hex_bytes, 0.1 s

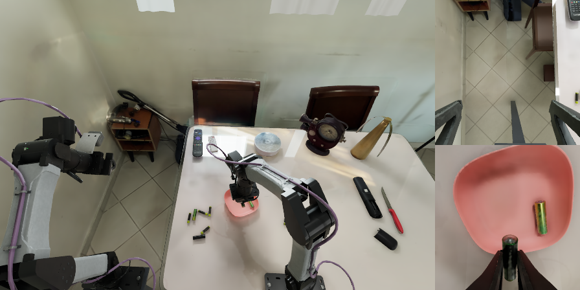R 104 808 387, 1 100 -3, 99 -1 17, 14. L -389 580 402, 1 88 48, 100 2 -5, 90. Camera 885, 0 76 64, 100 0 0

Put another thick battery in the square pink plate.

80E8438158047FF765E91800800800800800800000
